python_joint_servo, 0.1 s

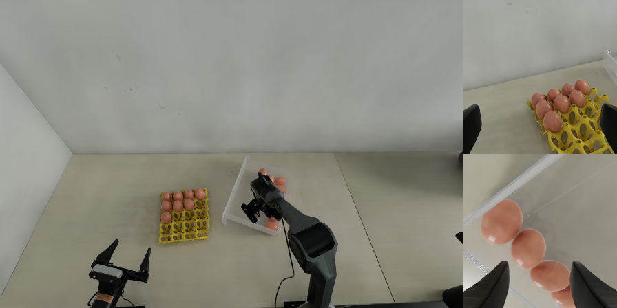R joints 22 111 -80 -14 65 -94, 358 -210 95, 6 -24 -97, 85 52 -8, 49. L joints -9 1 0 -21 10 28, 182 254 215, 97 -21 -12, -22 -97 -13, 99. Camera -49 -26 968, 63 -4 -78, -3 -100 3
right.servo_j([0.390, 1.936, -1.394, -0.247, 1.143, -1.644])
right.gripper.move(0.049)
left.servo_j([-0.160, 0.020, 0.006, -0.365, 0.179, 0.490])
left.gripper.move(0.099)

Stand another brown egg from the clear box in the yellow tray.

right.servo_j([0.402, 1.935, -1.362, -0.327, 1.135, -1.591])
right.gripper.move(0.048)
